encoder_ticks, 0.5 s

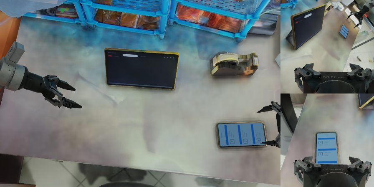R joints 36 15 -96 80 35 15 -72, 388 -403 80, -6 51 -86, 100 9 -1, 102. L joints -53 -19 112 -96 -87 36 56, 396 190 189, -6 -79 -61, -67 -42 61, 101. Camera 153 -28 1119, 29 3 -96, 11 -99 0
2460,2221,950,2961,2441,2218,1225,102,1444,1836,3325,957,1063,2462,2691,101

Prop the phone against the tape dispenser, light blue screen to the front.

2456,2216,946,2948,2421,2256,1221,102,1389,1808,3404,957,1034,2430,2689,102
